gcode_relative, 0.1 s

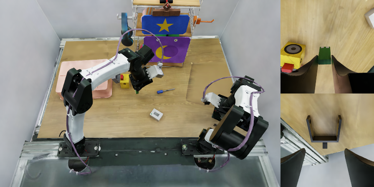R 129 -438 74, 0 0 -100, 90 -44 0, 81. L 293 4 110, 8 -25 -96, -96 -27 -1, 26. Camera -167 -19 861, 49 2 -87, -1 -100 -2

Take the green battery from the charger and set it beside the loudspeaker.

T2 G91 G1 X3.4 Y3.6 Z-2.8 A0.0 B0.0 C-1.3 S0.0
